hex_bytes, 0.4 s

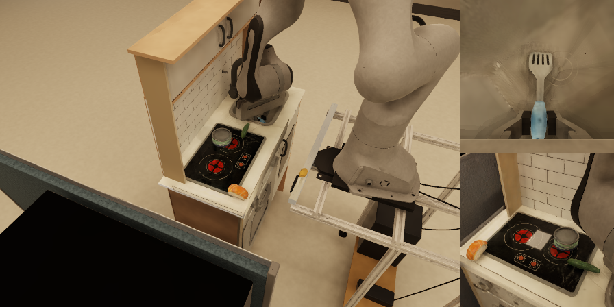R 112 781 919, 5 99 -10, 85 1 53, 19. Camera 825, 0 73 69, 100 0 0

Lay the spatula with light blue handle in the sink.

7FC7FC8018008008008D4
